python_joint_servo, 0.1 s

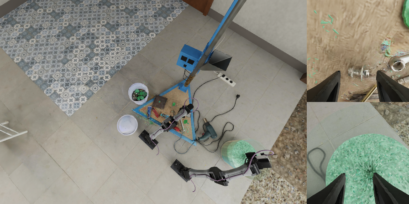R joints -31 130 137 -55 0 0, 503 -533 262, 57 -34 -75, -51 -86 0, 36. L joints -12 135 105 -59 0 50, 445 139 29, 3 0 -100, -88 -47 -2, 47. Camera 79 228 1362, 19 17 -97, 66 -75 0
right.servo_j([-0.549, 2.271, 2.390, -0.962, -0.005, -0.004])
right.gripper.move(0.036)
left.servo_j([-0.203, 2.348, 1.826, -1.025, -0.003, 0.878])
left.gripper.move(0.047)

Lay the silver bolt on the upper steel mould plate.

left.servo_j([-0.199, 2.365, 1.795, -0.985, 0.000, 0.874])
